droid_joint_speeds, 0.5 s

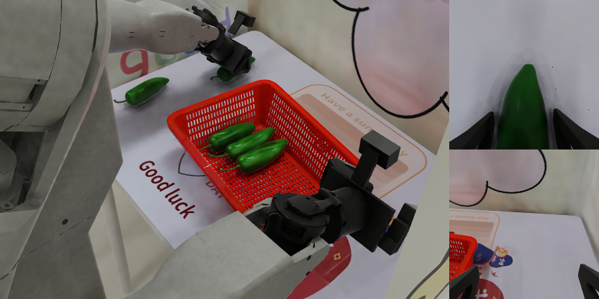R joints 32 -4 -3 125 -4 -26 0, 439 -257 269, 92 -2 -38, -1 -100 2, 89. L joints 23 22 -23 -50 38 30 -9, 719 354 25, 61 6 -79, 10 -100 -1, 54. Torso joints -157. Base. Head 0 61. Camera -76 -506 870, 47 54 -70, 75 -66 0

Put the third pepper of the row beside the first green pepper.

[0.00, 0.00, 0.00, 0.00, 0.00, 0.00, 0.00, 0.01, -0.18, 0.10, 0.12, -0.53, 0.05, 0.10, -0.15, 0.40, 0.000, 0.000, 0.000, -0.002, 0.00, 0.00]
